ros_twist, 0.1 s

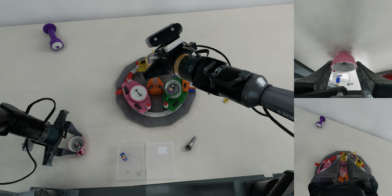R 368 -22 208, 69 44 -58, 53 -85 -1, 16. L 174 249 33, -9 -48 -87, 98 -18 0, 55. Camera 2 0 695, 43 2 -90, -4 -100 -4

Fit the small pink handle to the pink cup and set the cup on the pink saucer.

right_twist: {linear: {x: -0.093, y: 0.099, z: 0.017}, angular: {x: -0.04, y: -0.17, z: 0.51}}
right_gripper: {position: 0.000}
left_twist: {linear: {x: -0.003, y: 0.005, z: 0.042}, angular: {x: 0.00, y: 0.00, z: 0.00}}
left_gripper: {position: 0.015}
